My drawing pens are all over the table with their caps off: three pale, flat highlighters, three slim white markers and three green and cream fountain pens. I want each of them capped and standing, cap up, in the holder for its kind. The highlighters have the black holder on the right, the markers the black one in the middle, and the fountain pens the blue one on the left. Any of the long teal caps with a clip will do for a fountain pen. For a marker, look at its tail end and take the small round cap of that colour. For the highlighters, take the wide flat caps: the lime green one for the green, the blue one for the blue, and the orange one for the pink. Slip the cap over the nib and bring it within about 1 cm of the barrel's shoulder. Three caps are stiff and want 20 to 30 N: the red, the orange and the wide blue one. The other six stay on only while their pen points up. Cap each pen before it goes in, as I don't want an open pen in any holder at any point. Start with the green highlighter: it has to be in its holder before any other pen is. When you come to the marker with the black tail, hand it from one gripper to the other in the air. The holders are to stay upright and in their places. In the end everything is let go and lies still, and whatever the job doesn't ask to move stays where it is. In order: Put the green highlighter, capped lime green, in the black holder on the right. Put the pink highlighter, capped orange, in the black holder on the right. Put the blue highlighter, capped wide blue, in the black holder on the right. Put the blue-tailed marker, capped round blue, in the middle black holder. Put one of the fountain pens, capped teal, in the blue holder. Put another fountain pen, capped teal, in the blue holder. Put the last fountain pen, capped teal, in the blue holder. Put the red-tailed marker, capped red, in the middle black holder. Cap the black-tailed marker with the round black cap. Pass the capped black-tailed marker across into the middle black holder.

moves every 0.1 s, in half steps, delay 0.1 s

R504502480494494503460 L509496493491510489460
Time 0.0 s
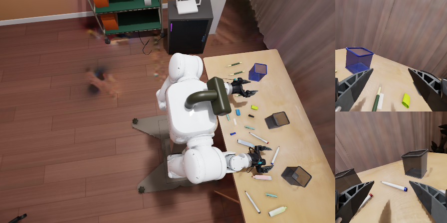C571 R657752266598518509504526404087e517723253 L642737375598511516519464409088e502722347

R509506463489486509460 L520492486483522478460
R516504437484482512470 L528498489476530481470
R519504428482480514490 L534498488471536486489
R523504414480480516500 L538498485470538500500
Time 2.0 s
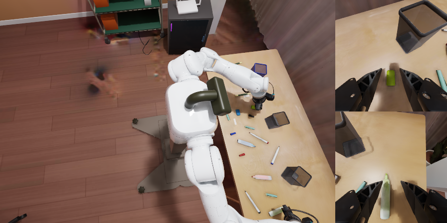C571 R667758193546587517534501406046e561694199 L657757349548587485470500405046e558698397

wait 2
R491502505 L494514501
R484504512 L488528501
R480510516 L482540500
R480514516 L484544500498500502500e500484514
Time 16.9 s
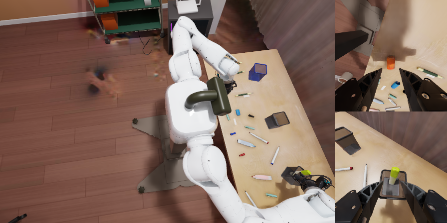C571 R684737241545579541576489437043e578682202 L601756364520594472582500557044e524671422

R457508525442456493500
R457512525441452491500
R455518523439446488500
R453522520439440488500
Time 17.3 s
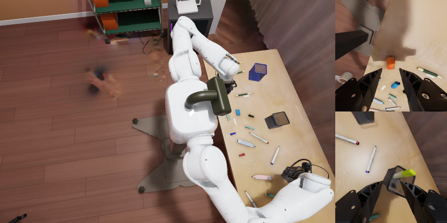C571 R676739245541589518590464475044e578677200 L601756364520594472582500557044e524671422

R450528514441436489500
R449530508443432489500
R444534497447432491500
R442536493449432492500e472496478
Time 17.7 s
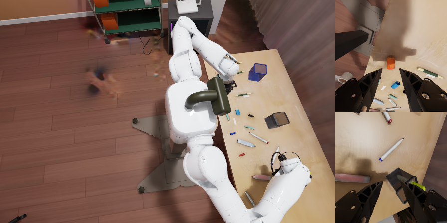C571 R666744248546589500583457535044e577673198 L601756364520594472582500557044e524671422

R441536485454434494500e465494475
R436538482460436499500
R439532474462440501500
R439530474466444502500
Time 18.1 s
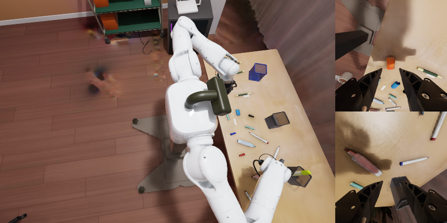C571 R655750245551586496552473581044e570671193 L601756364520594472582500557044e524671422

R443524475471450504500
R443522471473454507500
R457516474477462505500
R463514477481470506500
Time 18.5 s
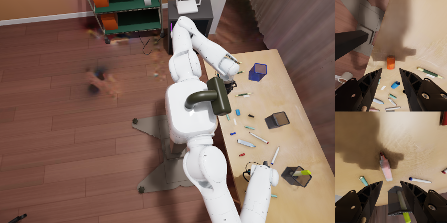C571 R644755240551586496519493598044e564667189 L601756364520594472582500557044e524671422

R479508489490484503500
R493504495
hold
hold
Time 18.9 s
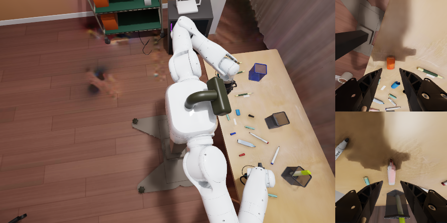C571 R641756239550587496509500600044e561666188 L601756364520594472582500557044e524672422

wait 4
R500514498 L502516498
R500530500500498498500 L504530499500502502500
R496540501500496500500 L500540498
R496542501 L500542498500502500500
R498532502 L500534500
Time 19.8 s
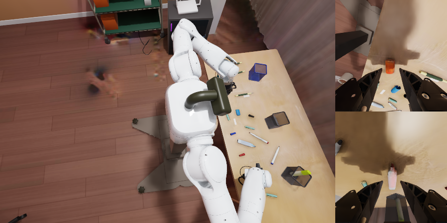C571 R641762238550586496507500600044e562667188 L602762364519594472583500556044e525674422

R498524502 L496526500
R500514502 L498516500
R500510502 L496512500
R500504502500498500460 L498506500502500500460
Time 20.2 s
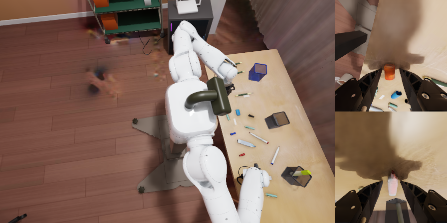C571 R641766238550586496507500600044e563669189 L602766364519594472583500556044e526677421

R500502502500498500460 L498504500502500500460
R500500502500500500469 L498502498500500500469
R498500500500500500476 L498502498500500500477
R498500502500500500476 L498502498500500500477
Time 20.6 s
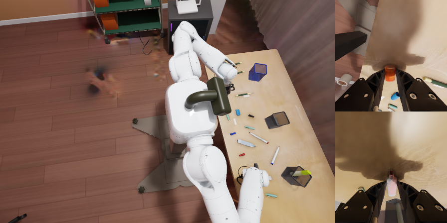C571 R641766238550586496507500600024e564669189 L602766364519594472583500556024e526677421

R500500502502500500476 L498502498500500502477
hold
hold
hold
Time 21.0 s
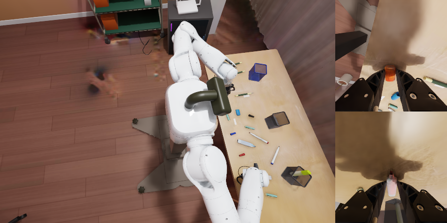C571 R641766239550586497507500600024e563669189 L602766364519594472583500556024e526677421

hold
R500488498 L500490502
R500476498 L500478502
R499458522512508501490 L505460493490488503490
R495448544524518505490 L510448485477476505490
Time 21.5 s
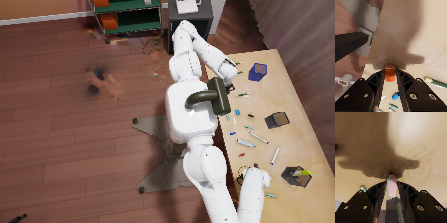C571 R640763239549587497508498600024e563668189 L601764363517594471582503558024e526676421

R492446565533524512490 L514448486471466508490
R488448577538528517490 L514448482469460510490
R487448591544530522490 L517446480468456514490
R483450601545530528490 L517444476466456516490
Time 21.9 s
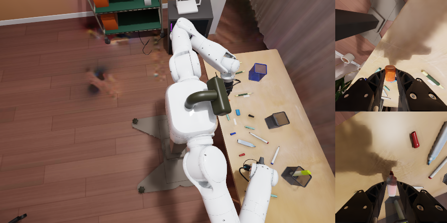C571 R636754252539591511529476593024e563666189 L603754359519587456563524574024e523673422

R483452605544530532490 L522444472466454518490
R483452607546530534490 L520444470467454520490e497480506
R481454606546530538490 L520442466467456522490e501480504
R481456606545528542490 L522440468469456524490
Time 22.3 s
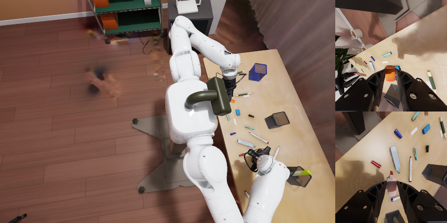C571 R631745273520592535558460571024e568668191 L606743352524577441530552580024e521671423

R479456608545528544490e527538526 L525440465469456526490
R479458606543528546490e525544527 L527438465469458526490
R475464604542528550490 L525436463470460531490
R478466598540528549490 L525436463470460535490
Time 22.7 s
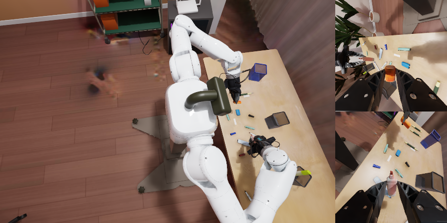C571 R626737295501579561583466543024e573675196 L610732345528568433490572569024e522670423

R481468588536526549490 L527434461469462536490
R482470582534524549490 L525436463469464538490
R486476567529520542490 L525436461469466540490
R485482555526518537490 L523438461470466545490
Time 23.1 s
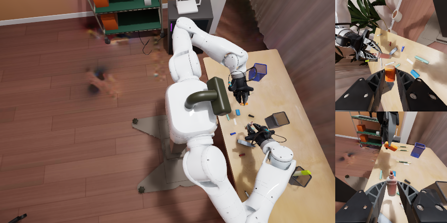C571 R621730312489559580598491520024e577682201 L614720337529561426450576543024e526673422

R492490531513510522490 L521440460470470549490
R497500510503502506490 L519444460468472550490
L521450458465474554490
L519454458465478556490
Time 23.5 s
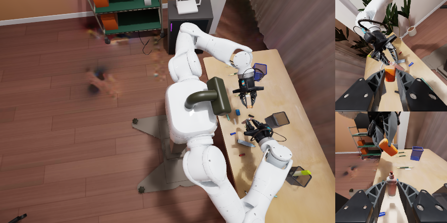C571 R620728317487550585599502514024e577685203 L617710328524553419418555512024e532679419

L518466456467480556490
L514476455469482557490
L509488459471488553490
L508496467474490545490e522544468
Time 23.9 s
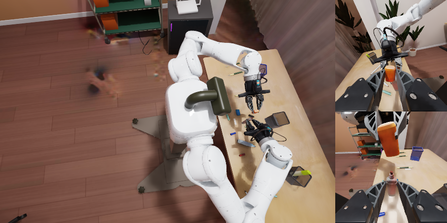C571 R620728317487550586599502514024e577685203 L619705319516541410402516490024e540687414

L506508483485494524490e507532479
L502516496493498507490
L502514502
L500512500
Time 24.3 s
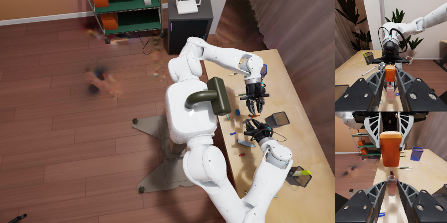C571 R620728317487550586599502514024e577685203 L620707316513535407401500486024e542692411

L498506500
hold
hold
hold
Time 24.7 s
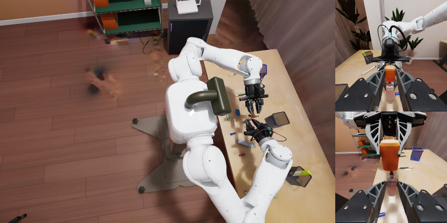C571 R620728318487550586599502514024e577685203 L620708316513535407401499486024e541692410

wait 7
L502502500
L504504500
L504506500
L502506500
L500508500
L498510500
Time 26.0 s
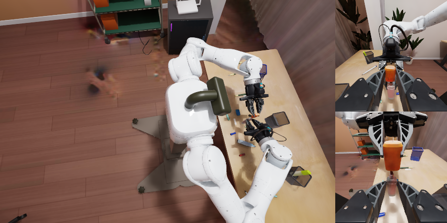C571 R620728318487550586599502514024e577685203 L621709316514535407401500485024e541693410

L498514498
L498518498
L498522498
L498524500
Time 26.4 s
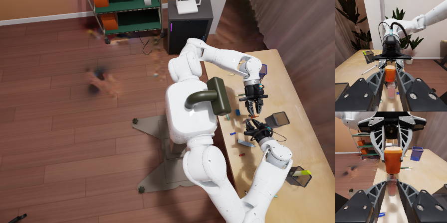C571 R620728318487550586599502514024e577685203 L621711316514535407401500486024e541693410

L498526500
L498526500
L498530500
L498532500
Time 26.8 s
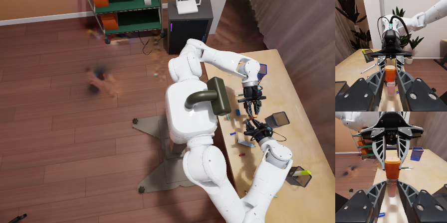C571 R620728318487550586599502514024e577685203 L621715316513535407401500486024e541694409

L500538502
R500496502 L500546502
R500492504 L500550504
R497488506 L497554506505498505490
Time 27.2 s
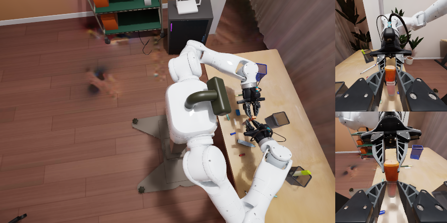C571 R621730317488552585599503513024e577685203 L621718315513532406401502487024e541696408

R497486508 L497552508507498505490
R497486510 L497552510507498507490
R497484510 L497548510509498509490
R497484510 L497546510509496509490
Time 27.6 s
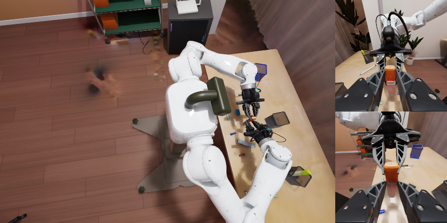C571 R621730316488552585599503512024e577685203 L621719315513531406401503487024e541697408

R497484510 L497544510509496507490
R497484510 L497542510509498507490
R497484510 L497526510507498507490
R497484510 L497510510507498507490
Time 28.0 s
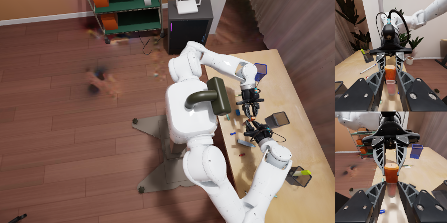C571 R621730316488552585599503513024e577685203 L621720315513532406401502487024e541696408

R497486508 L497500510507498505490
R499492506 L499492508505498505490
R500500502 L500502504
R500504498 L500508502
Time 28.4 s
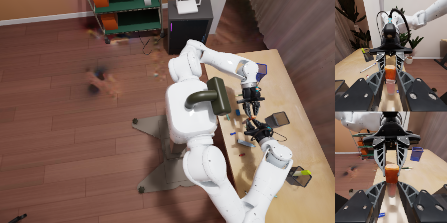C571 R620728318487550586599502514024e577685203 L621718316513534407401500486024e540695409

R499508496 L498510500
R499506496 L498510500
R500506498 L498510500
R500506498 L500510500
R500506498 L500510500
R500506498 L500510500
R500506498 L500510500
R500506498 L500508502
L500506502
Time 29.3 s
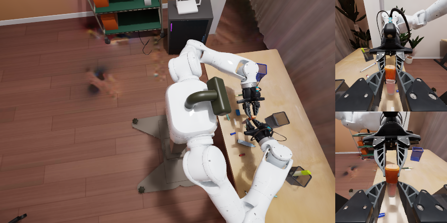C571 R620728318487550586599502514024e577685204 L621718316513535407401500486024e541695409

L500506502
L500506502
L500504502
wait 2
L500502502500500500516
L500502502500500500516
L500500504500500500513
L498490502
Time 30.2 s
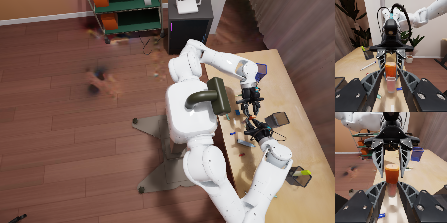C571 R620728318487550586599502514024e577685203 L621720317513536408401499485038e540695409

R519500478496508500490 L496484516
R535498458494514501490 L494478530
R558494437492522501490 L498498536514502500507
R570492426492526501490 L500522534530504502507
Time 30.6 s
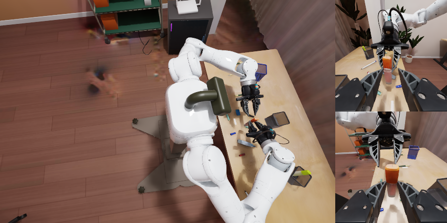C571 R624727313492552585600503508024e575683201 L620719321513538408401499485039e540693411

R581490413490532501490 L502538531540508503500
R584490406490534501490 L506550529546508506500
R591488398492536501490 L509558527549504508500
R594490395492536501490 L509562523549504508500
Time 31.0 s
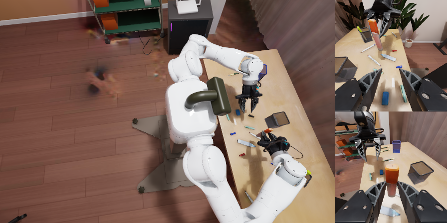C571 R640725296509557582599504486024e572678196 L621731329508565425401498488044e545689411

R598490391492538501490 L507568521551504508500
R598490393494538501490 L510568519552504506500
R598490393496536500490e496502500 L508564515550504504500
R598490393496536498490e501508504 L506560515548504504500
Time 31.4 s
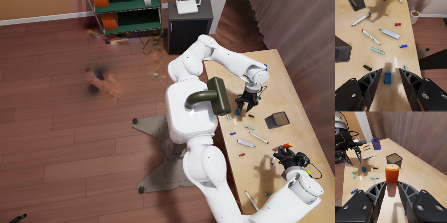C571 R659723275529561574592504461024e570675194 L623747336503590456401497487044e555687408

R593494401498534498490 L505548511540504503500
R588496406500532498490 L505540509534504500500
R581494413500530498490 L502520502518502498500
R577494419500528498490 L499502494
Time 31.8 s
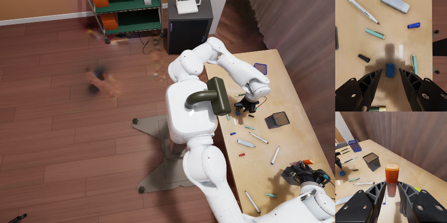C571 R678722256546560565581502441024e572676196 L624757339502598482401500487044e564685402

R563496433500524498490 L501494494
R553498444499520496490 L501494494e508486503
R528500469498510498490 L501494494e508486503
R509500489 L502492498
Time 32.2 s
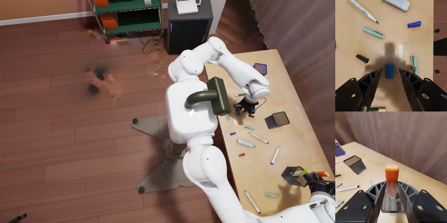C571 R689721244556560557571501429024e575677198 L624758339502599483401500487044e565684402

L499496496
L500498496
hold
hold
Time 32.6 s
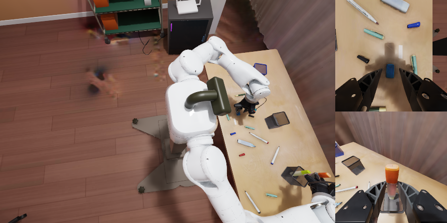C571 R690721243557559557570501429024e575677198 L624757339502598483401500488044e565684402

hold
hold
hold
R500516502498502502490
R500532502495502505490
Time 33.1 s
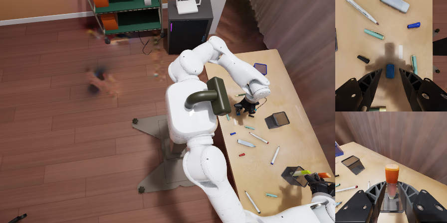C571 R690721243557560556570500429024e575677198 L624757339502598483401500488044e565684402

R496556501496500503490
R496566498
R495576495
R495576495
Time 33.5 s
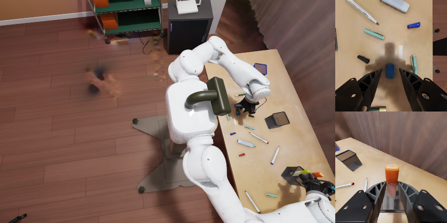C571 R690732243556562555570500429024e576680200 L624757339502598483401500488044e565684402

R494562497
R495550495
R498528498
R498518498
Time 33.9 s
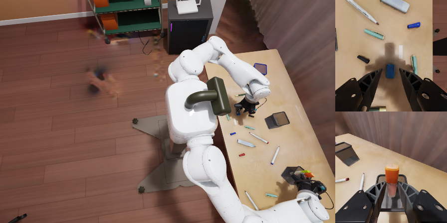C571 R689743242556562555570500428024e576683202 L624757339502598483401500488044e565684402

R500506500500500500514
R498504500500500502510
R496502500500500500508
R498498498
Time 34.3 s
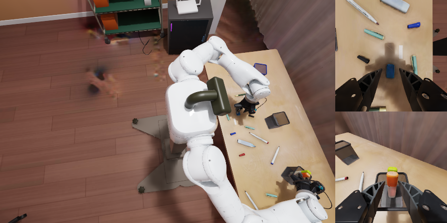C571 R689744242556562555570500428033e576684202 L624757339502598483401500488044e565684402

R491492489
R486484482
R477476473
R472470468
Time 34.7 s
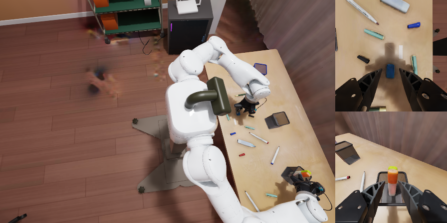C571 R687742241556562555570500429034e574682200 L624757339502598483401500488044e565684402

R460474483507508509511
R449482502514516518511
R439492525519522527507
R433498534520526535500
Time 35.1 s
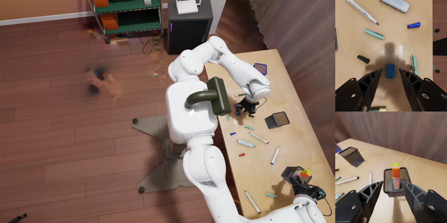C571 R678737239555563555563512423043e567679194 L624757339502598483401500488044e565684402

R431508550517526540500e471508490
R433512556515526544500e480518498
R433518570514524546500
R434522574510520548500
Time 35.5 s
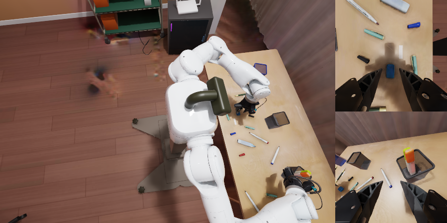C571 R665739249545572552538538415044e562680192 L624757339502598483401500488044e565684402

R436526581504516547500
R440528581501512542500e533516524
R446528582493510539500e545504526
R446532574485508538500
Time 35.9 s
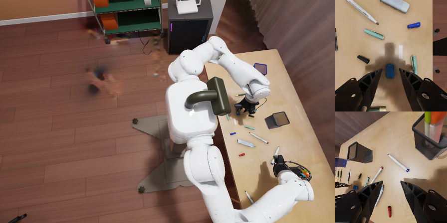C571 R652745264525583549511548413044e567686197 L624757339502598483401500488044e565684402

R450530580480512534500
R452532575472518531500
R453530571466522528500
R458526563461528525500
